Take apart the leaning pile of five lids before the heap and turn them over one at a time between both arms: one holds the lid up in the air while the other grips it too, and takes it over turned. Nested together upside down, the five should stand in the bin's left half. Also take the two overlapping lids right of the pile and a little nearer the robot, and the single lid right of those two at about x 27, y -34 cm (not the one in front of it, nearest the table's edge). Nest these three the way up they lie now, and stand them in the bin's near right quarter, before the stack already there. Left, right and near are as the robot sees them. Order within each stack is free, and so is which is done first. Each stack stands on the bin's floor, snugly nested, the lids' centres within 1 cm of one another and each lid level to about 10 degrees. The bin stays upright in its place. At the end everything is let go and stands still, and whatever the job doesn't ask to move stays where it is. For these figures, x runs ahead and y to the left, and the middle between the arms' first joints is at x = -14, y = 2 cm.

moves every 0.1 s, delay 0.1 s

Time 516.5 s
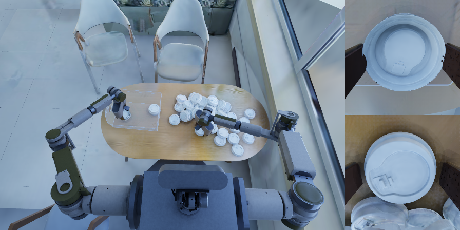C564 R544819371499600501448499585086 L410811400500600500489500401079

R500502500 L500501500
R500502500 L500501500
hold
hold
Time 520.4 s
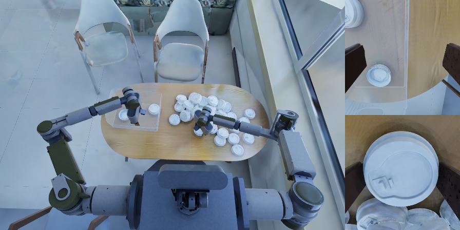C564 R542816370500600500448499585076 L443775375500600500489500401084

R497487498 L506499499500500495500
R495487499 L512499499500499493500
R494488500500499501490 L513500499500499492500
R494488499500499503490 L514500498500500491500
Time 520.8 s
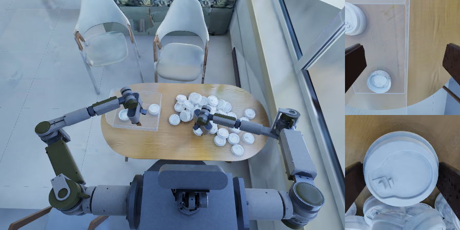C564 R540811369499600500448499585076 L447775375508600500490501401084

R494488499500497506490 L512499498500500491500
R495488500500495509490 L513499499500499491500
R495488500501494511490 L513499499500499491500
R496488501501493512490 L513499498499500490500
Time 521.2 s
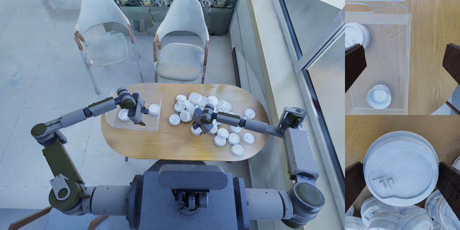C564 R536806368488599500443493582076 L453774374522598500491502400084

R496488500501493513490 L513499498499499490500
R495488500502494513490 L512500499500499491500
R496489500502494513490 L512500499500500491500
R496489500502494514490 L513499498500499491500
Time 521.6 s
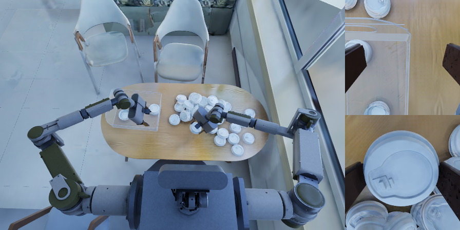C564 R533801368468595501438478575076 L459774374536593499492502400084

R496488500502494513490 L513499498500499491500
R496488500502494513490 L513499498499500491500
R495489500503494513490 L513499498499499491500
R495489500504495513490 L513500498500499491500
